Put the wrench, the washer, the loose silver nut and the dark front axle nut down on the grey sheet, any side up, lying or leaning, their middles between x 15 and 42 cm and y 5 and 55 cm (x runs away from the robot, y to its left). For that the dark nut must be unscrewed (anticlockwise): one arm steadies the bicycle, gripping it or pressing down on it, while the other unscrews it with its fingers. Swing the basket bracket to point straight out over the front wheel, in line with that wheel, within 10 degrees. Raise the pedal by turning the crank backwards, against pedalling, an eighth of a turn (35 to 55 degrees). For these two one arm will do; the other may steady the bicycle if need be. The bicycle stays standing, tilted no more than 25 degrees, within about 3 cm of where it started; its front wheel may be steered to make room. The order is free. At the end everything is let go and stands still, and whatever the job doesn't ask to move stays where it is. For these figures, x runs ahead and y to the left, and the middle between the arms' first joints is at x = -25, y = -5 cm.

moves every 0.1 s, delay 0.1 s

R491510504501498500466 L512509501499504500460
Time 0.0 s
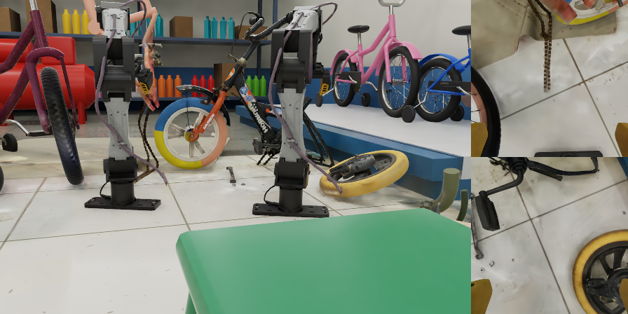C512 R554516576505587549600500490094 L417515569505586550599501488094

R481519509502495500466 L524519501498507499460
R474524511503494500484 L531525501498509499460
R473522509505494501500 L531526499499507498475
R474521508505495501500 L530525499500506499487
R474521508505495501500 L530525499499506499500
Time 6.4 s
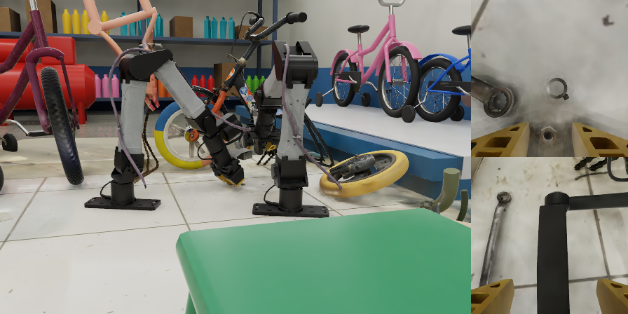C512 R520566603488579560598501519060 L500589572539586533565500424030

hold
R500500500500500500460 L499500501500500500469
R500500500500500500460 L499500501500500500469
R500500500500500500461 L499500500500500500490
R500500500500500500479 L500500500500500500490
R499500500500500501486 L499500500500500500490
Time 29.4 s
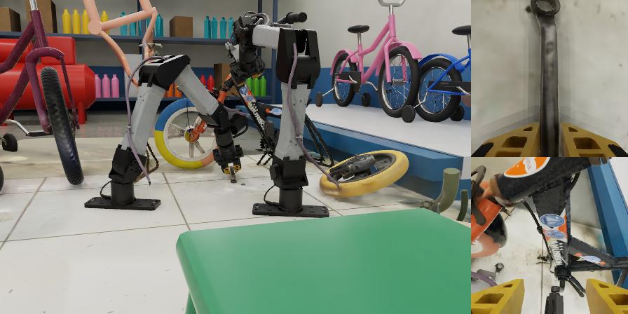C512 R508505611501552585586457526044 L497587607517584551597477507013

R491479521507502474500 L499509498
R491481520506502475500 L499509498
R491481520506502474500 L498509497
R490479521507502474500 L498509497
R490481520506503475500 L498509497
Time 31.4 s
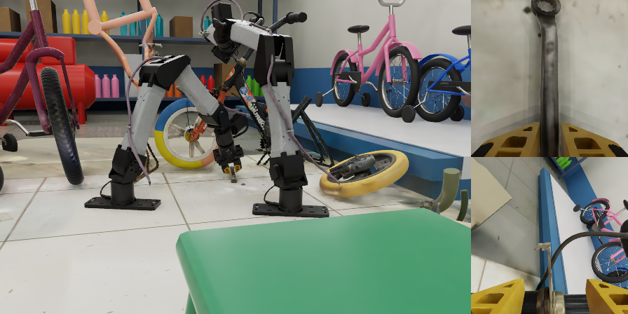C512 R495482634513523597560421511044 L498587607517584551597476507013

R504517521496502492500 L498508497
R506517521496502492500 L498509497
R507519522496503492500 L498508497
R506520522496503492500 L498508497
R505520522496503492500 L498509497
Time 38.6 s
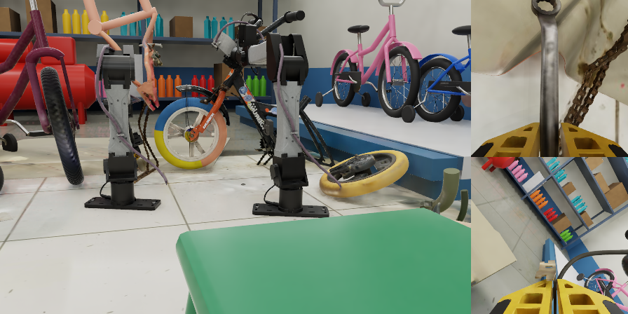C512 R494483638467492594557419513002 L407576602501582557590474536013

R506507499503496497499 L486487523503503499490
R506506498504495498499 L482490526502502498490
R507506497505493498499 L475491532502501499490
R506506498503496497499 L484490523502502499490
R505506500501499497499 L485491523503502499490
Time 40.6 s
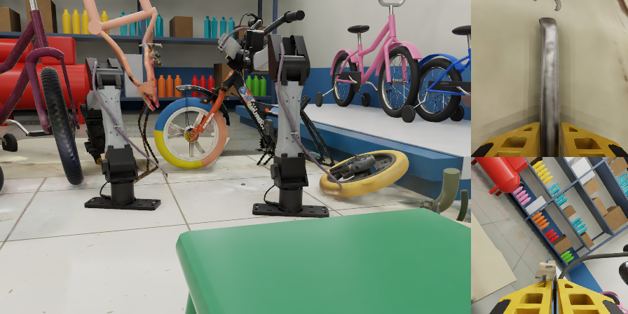C512 R494483636455484588556419514002 L373586634497587550587478544013

R506505503499503498499 L502502508503501499490
R506506503499503498499 L503504506
R506505503499503498499 L504505505
R506506503499503498499 L505507504
R506506503499503498499 L505507502
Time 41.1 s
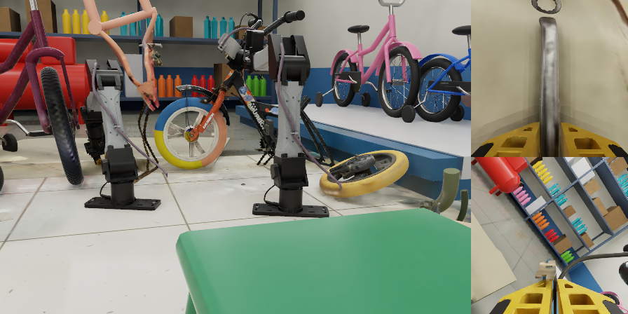C512 R494483636455484588556419514002 L371587636496585553588478543013

R506506503499503498499 L506507501
R506506503499503498499 L506507501
R506506503499503498499 L506507501
R505505503499503498499 L506507501
R504505503499502498499 L506507501499501498517
R504505503499502498499 L506507501499501498517
R504505503499502498499 L506506501500501498513
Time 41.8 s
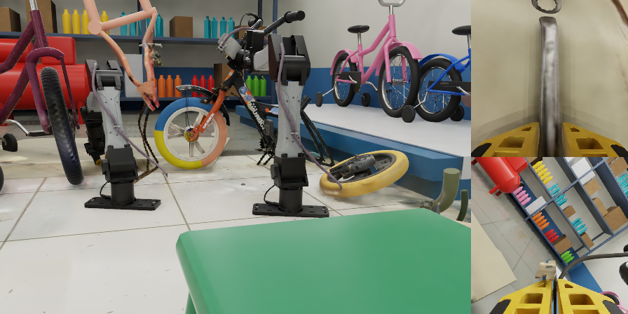C512 R494483635455484588556419514002 L371587636496585552588478543022

R504505503499502498499 L506503501
R504505503499502498499 L506503501
R504505503499502498499 L506503500
R504505503 L506503500
R504504503 L506503500
R503504503 L506503500
R503504503 L506503500
R503504504 L505503499
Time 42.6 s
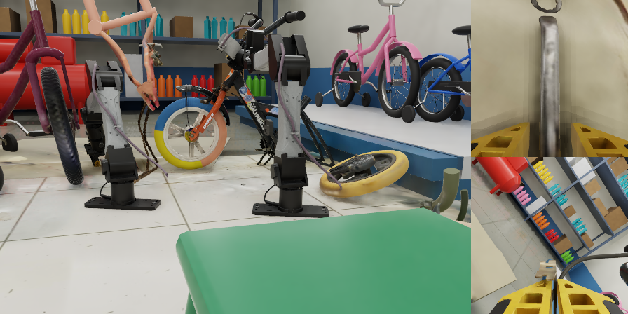C512 R494483635455484588556418514002 L371588637496585553588477543028

R503504504 L504503498
R503504504 L503503498
R503504504 L504503498
R503504504 L504503498
R503504504 L504503498
R503504503 L504503498
R503504503 L503503498
R503504503 L504503498
R503504503 L503503498
R503504503 L503503498
R503504503 L503503498
R503504503 L503503498
R503504503 L503503498
R503504503 L503503498
R503504503 L503503498
R503504503 L503503498
R502502502500501500499 L503491495
R500500500 L502480492
R500500500500500500540 L503469489
R501500500500500500540 L501457490
R497498498500499502531 L508454488504504504500
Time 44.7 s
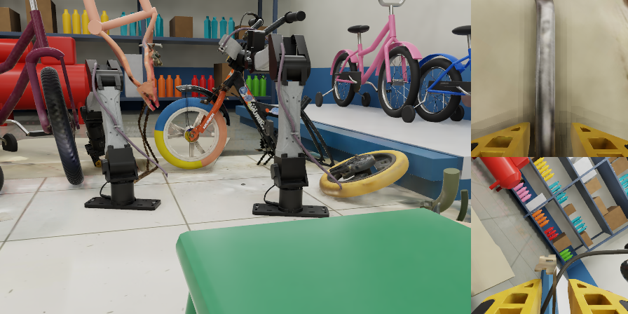C512 R497484636456486589553416513029 L374588633500588548587476543028

R487496495500496504509 L515451485506507507500
R488497496499496505500 L520452482507509508500
R493499483499496506500 L524459480507511508500
R500502471499496506500 L529466478506512508500
R505501461500496506500 L531470477506513508500
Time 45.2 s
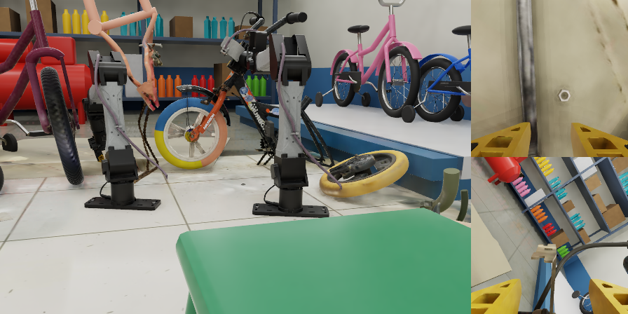C512 R499487635458488590551415513049 L382581623502588547590477538028

R502491467502496506500 L521470487507510508500
R496485469503499505527 L520470487508510508500
R490486469502501503527 L522471484508511508500
R491490468501505502512 L528472477507512508500
R488489474501503503500 L520472487508510508500
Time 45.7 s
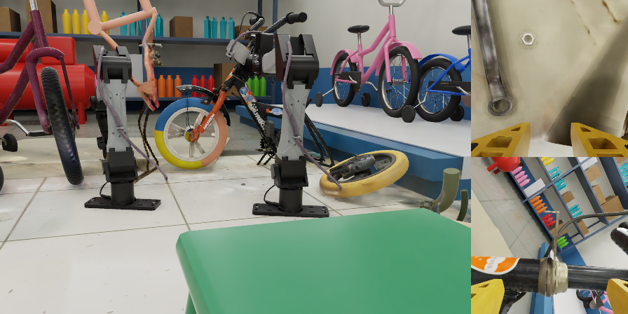C512 R505489624463490593550414511075 L393579613505588547594480526028

R489487477501505502500 L520473486508510508500
R491488479500508501500 L522476482508510508500
R491487477500509501500 L528477476508512508500
R492484481502507502500 L519476485508509507500
R496482481502508502500 L518478485508509507500
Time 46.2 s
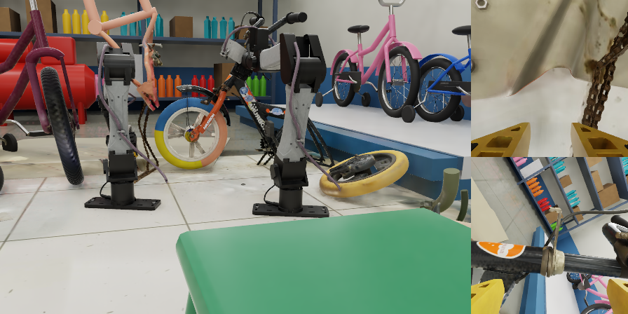C512 R505488617475494597544410506075 L405575603508587549598484513028

R497482480502509502500 L522482480507510507500
R497478478502510501500 L528483474507512508500
R497475480504507503500 L519482483508509507500
R500471481504508504500 L519484485507509507500
R501467480505509504500 L523488483506510507500
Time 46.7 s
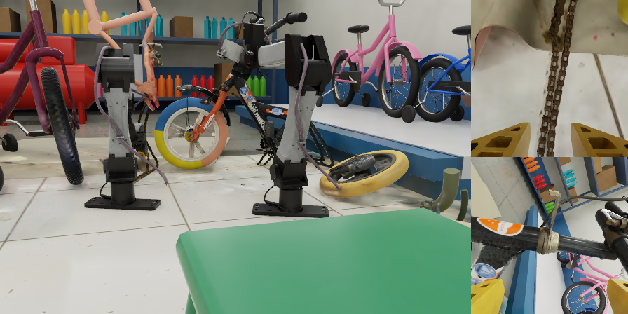C512 R507488612490499599536407503075 L415573594512585552599486500028

R502461477506510503500 L530489478505512507500
R501460479507507505500 L519488485506508506500
R503460478507508505500 L520488489505508506500
R504461478506509504500 L525490488503509506500
R505461477506510504500 L533490486502512506500
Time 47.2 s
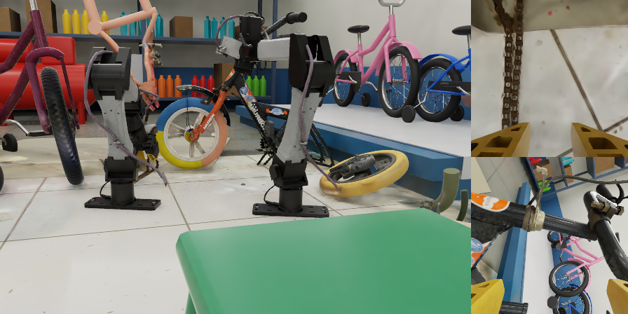C512 R511485608505502600528404500075 L428573587517585550598490484028

R503463480507507505500 L521489491503507505500
R505464479507507505500 L521489494502506505500
R506464478507508505500 L526489495501507505500
R507463476507510504500 L534487496500509505500
R504466479507507506500 L523484503502505504500
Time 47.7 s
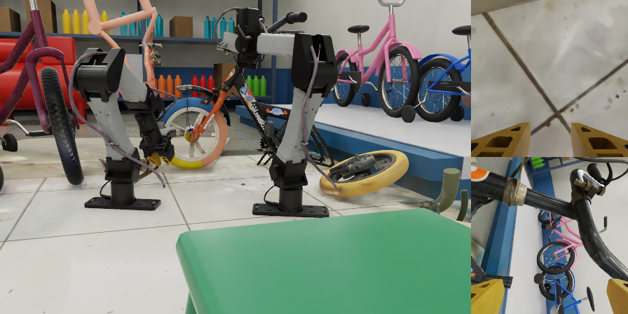C512 R516480603520501598520402497075 L442575579522589540594492466028

R506466478507508505500 L525480508504505503500
R507466477506508505500 L531479509503506504500
R508465475506510504500 L539480508501508504500
R505468479507507506500 L528481510503505503500
R506470479507507505500 L528481510504504503500
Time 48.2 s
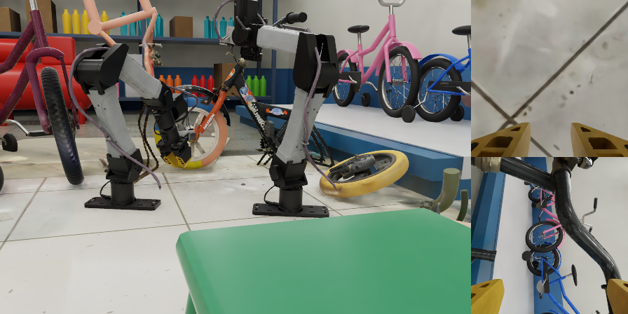C512 R521474597536500593512401495075 L456575577523593529588492454028

R507471479506508504500 L533482509503506504500
R509469476506510503500 L541483509502508504500
R506472480506507505500 L530483510504505503500
R506473480506507504500 L531483509504505503500
R507472479506508504500 L535483508503506503500
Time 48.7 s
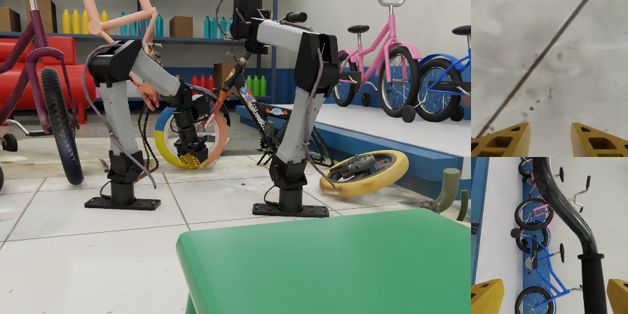C512 R526468591550498587505400495075 L469576576520596520583494444028

R509472477505509504500 L544484508503508503500
R506475481506506505500 L533484508504505502500
R507476483505506505500 L533484507504506502500
R508477485504507505500 L537484506504507502500
R511474484504508505500 L546485506503509502500
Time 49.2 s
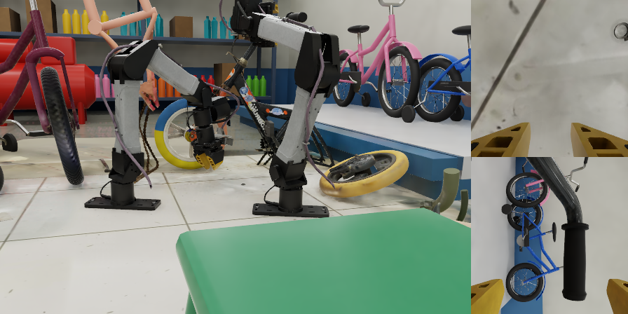C512 R532463585562497578498400497075 L482576574516598513576496435028

R507479489505505505500 L535485506504506501500
R508485501506501505500 L534488506504506501500
R511488513506499506500 L537491505504507501500
R512487520508496507500 L544494504504509501500
R500486517512492510500 L534506506504506501500
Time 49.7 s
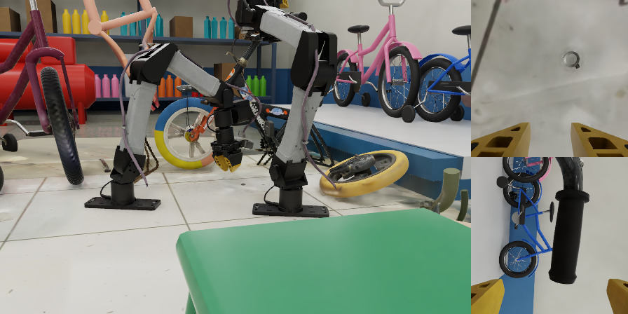C512 R541460584573498568494400505075 L497578573512599507568497427028

R491486512513490510500 L523514510505504499500
R486486507513490509500 L514512512506501498500
R488487504512491509500 L508502510506501499500
R488488504511492508500 L502495506505501500500
R495488511511492508500 L502493506505501500500
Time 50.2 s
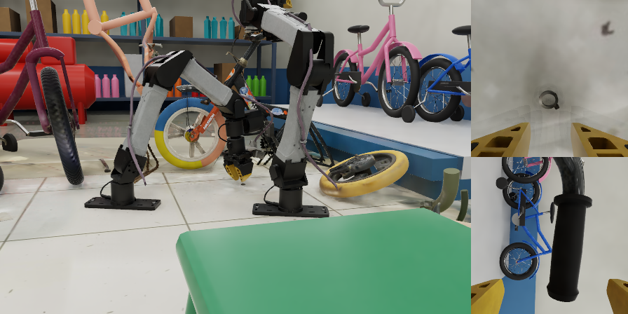C512 R543459587572498569495400503075 L504586573512599506565497424028

R501488516511493508500 L502492505505501500500
R501487519511492508500 L502492505505501500500
R494488516511490508500 L502492506505501500500
R492487514511490508500 L502493506505501500500
R493486513512490509500 L502492506505501500500
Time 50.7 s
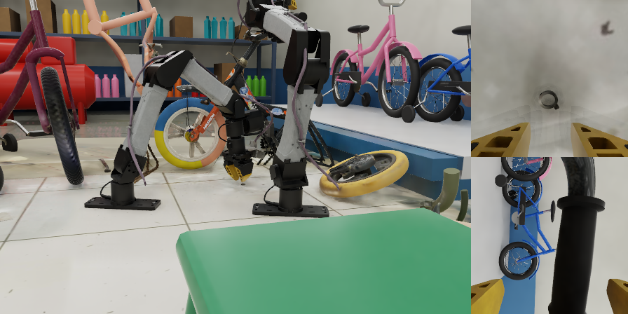C512 R548460591573499568495400504075 L504586573512599506565497424028

R494486513512491509500 L502492506505501500500
R492487513512491508500 L502492506504501500500
R491487512511491508500 L502492506504501500500
R492486512511492508500 L502492506505501499500
R492485511512492508500 L502492506505501499500
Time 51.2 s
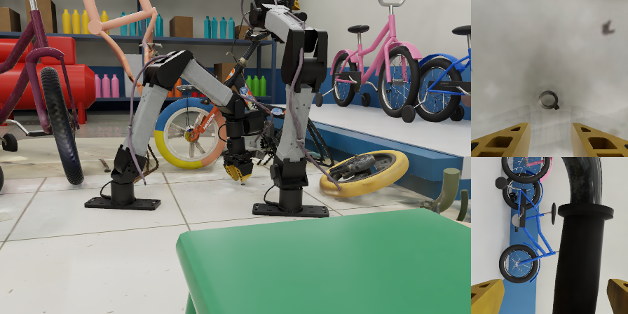C512 R550460594572499569496400504075 L504586573511599506565497424028

R491486509512492508500 L502491506505501499500
R488487507511492507500 L501491506504501500500
R487486506511492508500 L501491506504501500500
R487486505511492508500 L502491506505501500500
R487486505512492508500 L502491506505501499500
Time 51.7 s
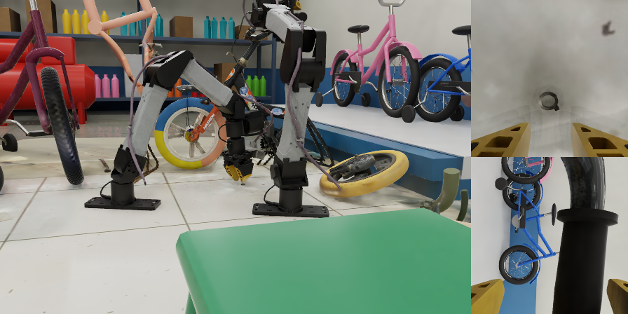C512 R551459595572500569496400504075 L504586573512599506565497424028

R487487505512493507500 L502491506505501499500
R488487504511493507500 L501491506504500500500
R488489504510493507500 L501491505504501500500
R488489504510493507500 L501491506504501500500
R488489504510493507500 L501491506505501500500
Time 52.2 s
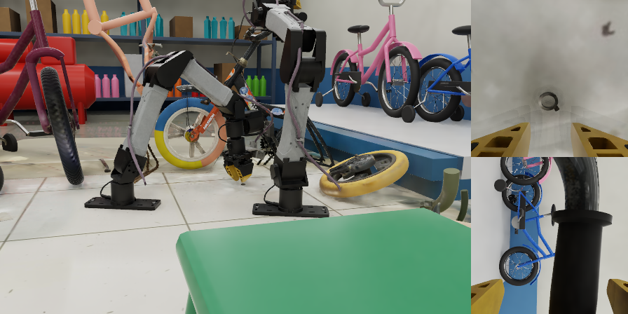C512 R551459596572499569496400502076 L504586573512599507565497424028

R488489505510493507500 L502491506505501499500
R488489505510493507500 L501491506504501500500
R487489504510493507500 L501491505504500500500
R487489505510493507500 L502491506504501500500
R487489505510493507500 L501491506505501500500
R487489504510493507500 L502491506505501500500
R487489504510493507500 L501491506504501500500
R487489505510493507500 L502491506504501500500
R487489505510493507500 L502491506505501499500
R487489504510493507500 L502491506505501499500
R487489504510493507500 L501491505504501500500
R487489505510493507500 L501491505504501500500
R487489505510493507500 L501491506505501500500
R487489505510493507500 L501491506505501500500
R487489504510493507500 L501491506504500500500
R487489504510493507500 L501491506504501500500
R490490503509494506500 L502491506505501499500
R490490503509494506500 L502491506505501500500
R490490503509494506500 L501491505504501500500
R490490503509494506500 L503493506504501500500
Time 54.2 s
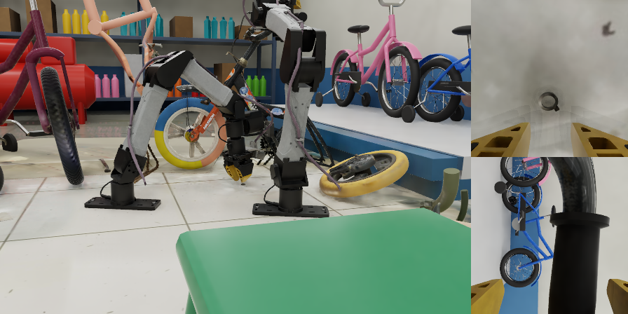C512 R551459596571499570497400501076 L504586573512599507565497424028

R491490502509495506500 L504496507504501500500
R491490502509495506500 L505498508505501499500
R491490502509495506500 L507498510505500499500
R491490502509495506500 L507498510505501499500
R491490502508495506500 L506500509504501500500
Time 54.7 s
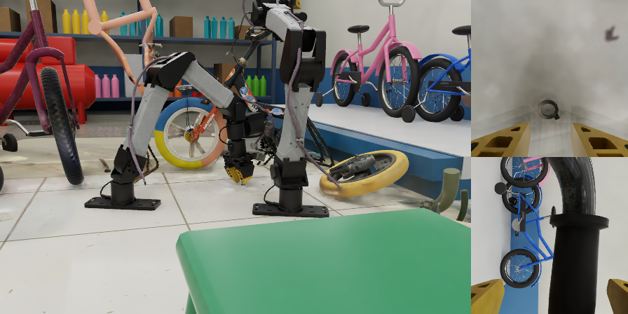C512 R551459596571499571497400501076 L505588574511599506565497424028

R491490502508495506500 L507496510505501499500
R500500500500500500500 L500500500500500500500
R500500500500500500500
L500499501
R497500501
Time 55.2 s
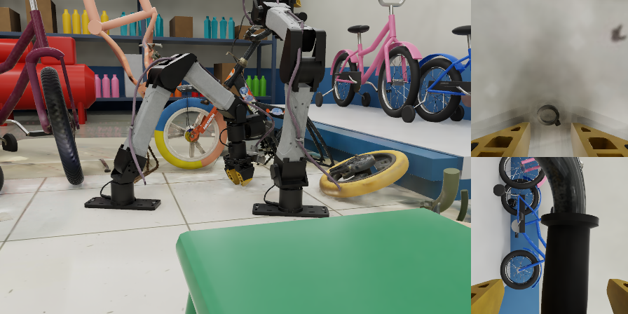C512 R551458596571498571498400500076 L505590574511599506565498424028

R497500501501499501460 L500499501501500500471
R497500501501499501460 L500499501501500500471
R497500501501499501460 L500499501501500500492
R496504503500499501463
R496505504499499501466
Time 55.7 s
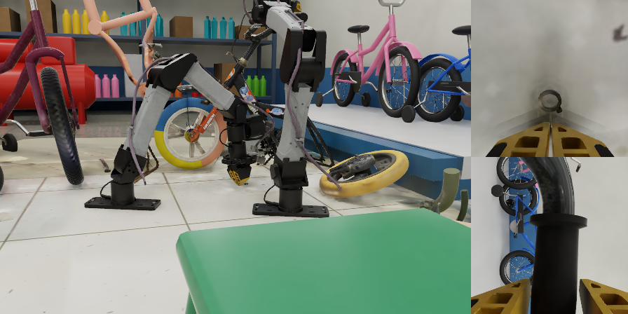C512 R551456595570497571498400498035 L505590574510599506565498424000

R496505503499499501466
R497505503499499501466
R497505503
R497505503
R496505503
R496505504
R497504503
R497504503
R497504503
R497504503
R498504503
R498504503
R498504503
R498504503
R498504503
R498503503 L502492503503501499532
R498503503 L504486504506501499532
R498504503 L506486509507501499519
R498504503 L507486513507500500500
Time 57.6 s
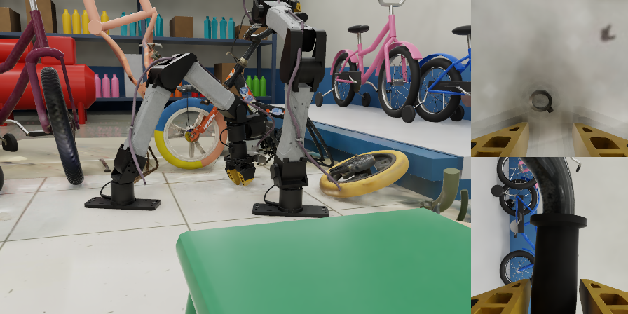C512 R551456595570497571498400498035 L506590573512599505565496424031

R498504502 L509485514507500499500
R498504502 L513485516507500498500
R498504503 L514485517507500498500
R498504503 L515485517506500498500
R498504502 L513485516506500498500
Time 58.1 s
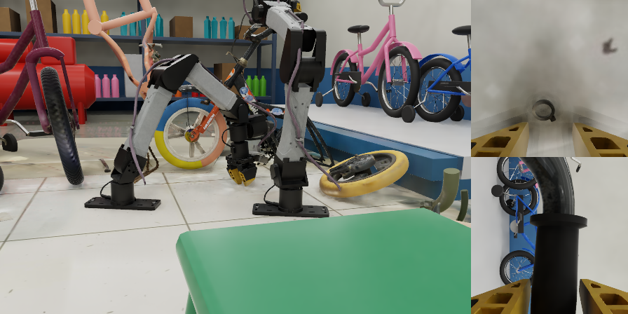C512 R551456595570497571498400498035 L507590575511599506565498424031

R498504503 L511485514506500498500
R498504503 L508485512506500498500
R498504503 L507485512506500498500
R498504503 L507485512506500499500
R498504503 L507485512506500499500
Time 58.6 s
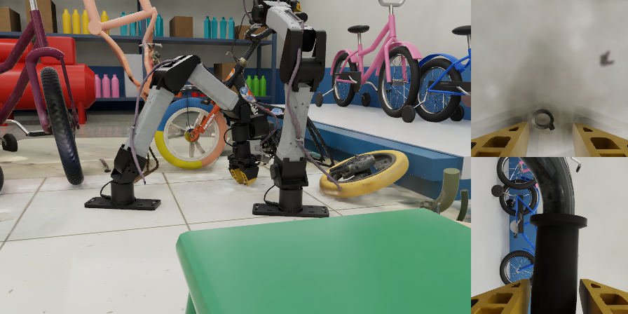C512 R551456595570497571498400498035 L508590575511599506565498424031

R498504503 L507485512506500498500
R498504502 L507485511506500498500
R498504503 L507485511506500498500
R498504503 L507485511506500498500
R498504502 L507485511506500498500
R498504502 L507485511506500498500
R498504503 L506486509505500498500
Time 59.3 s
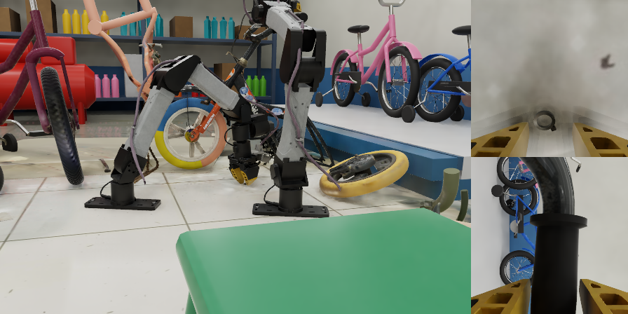C512 R551456595570497571498400498035 L509589576511599508565499424031

R498504503 L504490506503501499500
R498504502 L502492503
R498504503 L501494502
R498504503 L501495502
R498504502 L501495502
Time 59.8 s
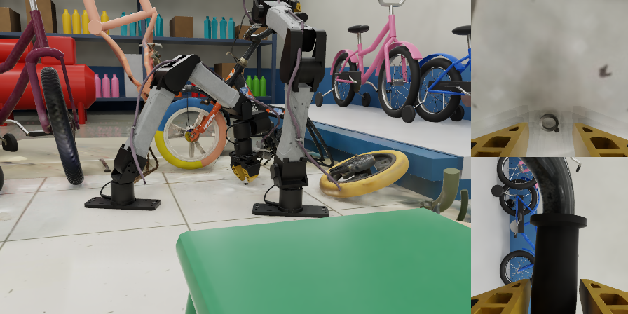C512 R551456595570497571499400498035 L510587578511599510565500424031

R498504503 L501495502
R498504502 L501495502
R498504503 L501495502
R498504503 L501495502
R498504503 L501495502
R498504503 L501496501
R498504502 L501497500
R498504503 L501497500
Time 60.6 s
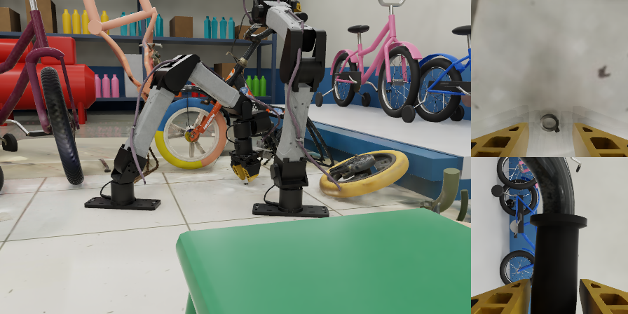C512 R551456595570497571499400498035 L510587578511599510564501423031

R498504502 L500497501
R498504503 L500497501
R498504503 L501497501
R498504503 L501497500
R498504503 L500500500
R498504503 L499503500
R498504503 L497506500
R498504503 L497507499
R498504503 L494510497
R498504502 L493513496
R498504502 L492513495
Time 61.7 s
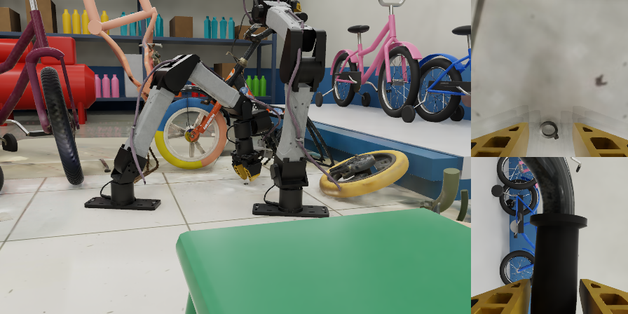C512 R551456595570498571499400498035 L511587579513598512564500423031

R498504503 L492515495
R498504503 L492517495
R498504502 L492517495
R498504503 L492518495
R498504503 L492520495498499503500
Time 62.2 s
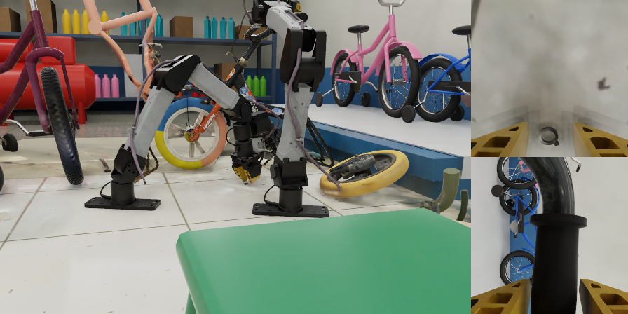C512 R551456595570498571499400498035 L511588579515598513564500423031

R498504503 L491520494498499503500
R498504503 L490520494498499504468
R498504503 L490518494497499504468
R498504503 L491517495497499504491
R498504503 L491516494497499503500
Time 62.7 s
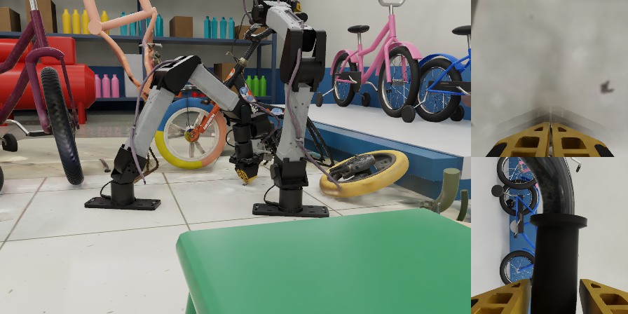C512 R551456595570498571499400498035 L511589579515598513564501423000

R498504503 L491516494497500503500
R498504503 L491515494498500503500
R498504502 L491515494497500503500
R498504503 L500500500500500500500
R498504503
R498504503
R498504503
R498504503 L499495499498499502534
R498504503 L497490499497499503534
R498504503 L498491498498499502519
R498504502 L497497497
